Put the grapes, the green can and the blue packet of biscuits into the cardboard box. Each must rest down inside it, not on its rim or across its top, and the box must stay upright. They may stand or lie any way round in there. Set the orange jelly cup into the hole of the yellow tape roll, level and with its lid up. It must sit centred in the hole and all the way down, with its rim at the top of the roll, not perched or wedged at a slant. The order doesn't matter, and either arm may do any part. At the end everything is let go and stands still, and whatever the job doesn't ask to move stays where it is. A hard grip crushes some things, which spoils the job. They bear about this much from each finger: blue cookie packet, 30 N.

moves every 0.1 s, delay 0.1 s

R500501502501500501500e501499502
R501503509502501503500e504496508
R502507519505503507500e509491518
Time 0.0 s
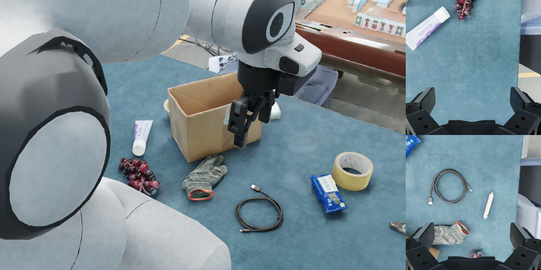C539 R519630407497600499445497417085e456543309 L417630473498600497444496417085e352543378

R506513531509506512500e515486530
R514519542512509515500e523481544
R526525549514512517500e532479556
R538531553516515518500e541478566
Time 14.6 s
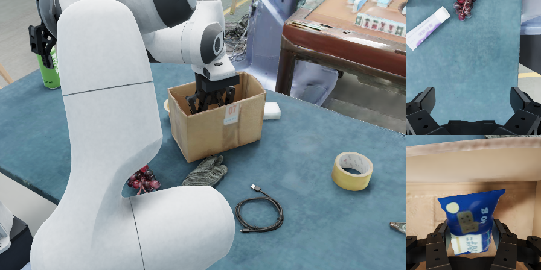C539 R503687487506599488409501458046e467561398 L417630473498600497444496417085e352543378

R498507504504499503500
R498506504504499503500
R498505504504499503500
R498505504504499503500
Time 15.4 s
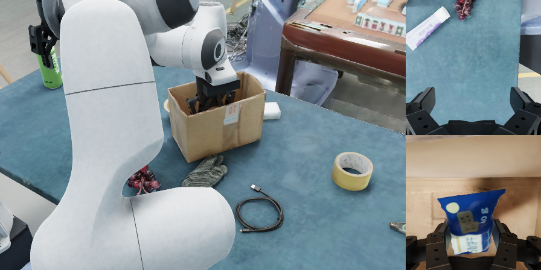C539 R503689488504600491409500458046e468562399 L417630473498600497444496417085e352543378

hold
R499499500
hold
hold
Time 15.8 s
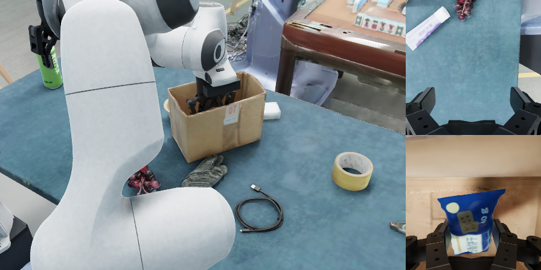C539 R502689488504600492409500458046e468562399 L417630473498600497444496417085e352543378

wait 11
R500499499500500500513
R500498499500500500513
R500498499500500500510
hold
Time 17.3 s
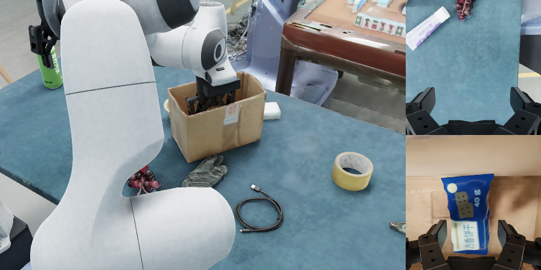C539 R502689488504600492409500458059e468562398 L417630473498600497444496417085e352543378

R500500498
R500501498
R500488498
R500475498
R500454499
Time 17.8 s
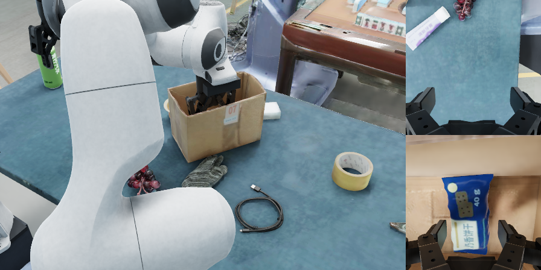C539 R502688488504600493409500458059e468561397 L417630473498600497444496417085e352543378

R499438497
R499427495498499499526
R499422495498500499526
R495424501497500498523
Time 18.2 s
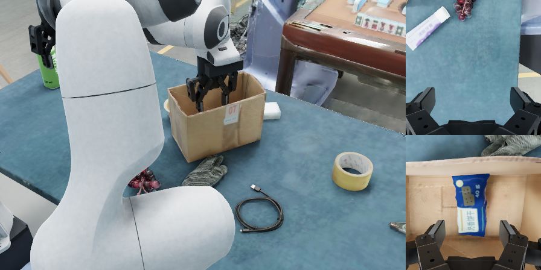C539 R503672489502600494410499457067e469555391 L417630473498600497444496417085e352543378

R492428508497501498514
R489441514497501497500
R488453519497501496500
R493472514497501495500
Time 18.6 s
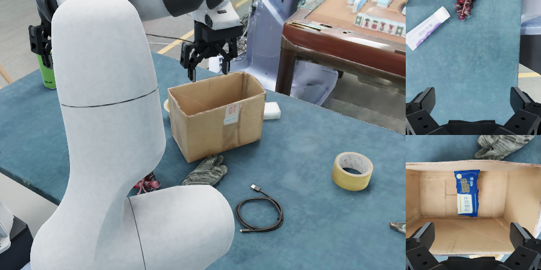C539 R499651491499600495410497456085e471549384 L417630473498600497444496417085e352543378

R498487509496502495500
R502498504496502495500
R505502502496502495500
R505503502496502495500
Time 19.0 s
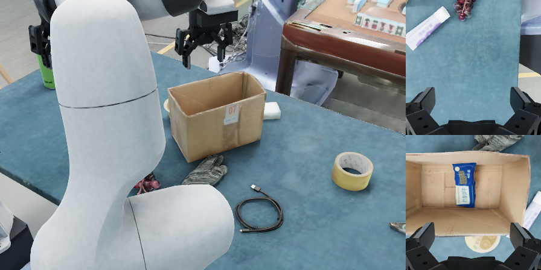C539 R497645493499600495410497456085e470549384 L417630473498600497444496417085e352543378

R505502503496502495500
R504501504497501496500
R503501504498501497500
R502500503
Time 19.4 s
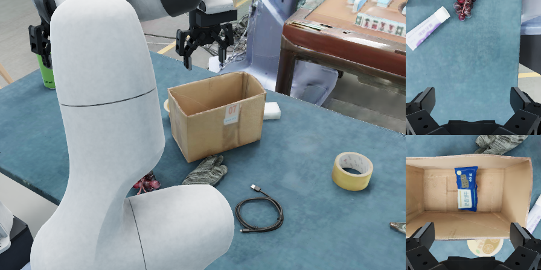C539 R498646493502600492409499458085e470550385 L417630473498600497444496417085e352543378

hold
hold
hold
hold
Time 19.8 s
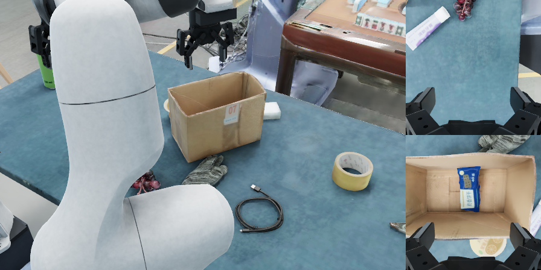C539 R498646494504600491409500458085e469551387 L417630473498600497444496417085e352543378

hold
R499500498
R499500498
R499500498
R499500498
R499500498
R499500498
R499500498
R499500498
R499500498
R499500498
R499499499
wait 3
